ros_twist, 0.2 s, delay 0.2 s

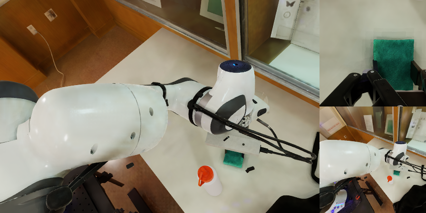R 600 -232 19, -23 -11 -97, -42 91 0, 49. Camera 411 -416 730, 18 60 -78, 69 -64 -34

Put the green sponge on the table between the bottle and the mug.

twist: {linear: {x: -0.057, y: 0.082, z: 0.085}, angular: {x: 0.00, y: -0.01, z: -0.01}}
gripper: {position: 0.009}
